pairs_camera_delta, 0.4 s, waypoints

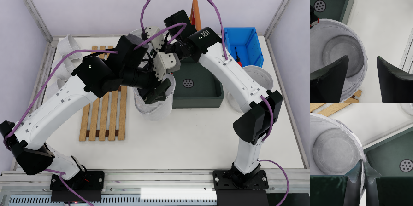R 16 -120 838, -61 13 78, 42 -79 45, 2. L 23 -35 729, 75 8 66, 30 84 -45, 39. Camera 943, -1 -48 -88

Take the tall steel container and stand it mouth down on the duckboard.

R: position x=+0 y=-2 z=-2 rotation rx=+0.7 ry=-0.3 rz=-0.1 grip=-2 | L: position x=+10 y=+18 z=+33 rotation rx=-0.8 ry=+1.3 rz=-0.7 grip=-1
